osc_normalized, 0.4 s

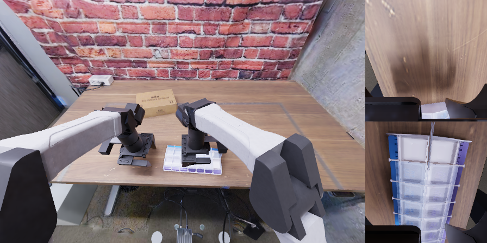R 398 31 34, -1 0 -100, -100 -2 1, 74. L 394 155 41, 13 -1 -99, 99 -7 13, 74. Camera 109 21 544, 69 2 -73, 2 -100 -2

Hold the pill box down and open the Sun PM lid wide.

[0.000, 0.000, 0.004, 0.000, 0.000, 0.000, -1.00, -0.010, -0.187, 0.057, 0.000, 0.000, 0.000, -1.00]
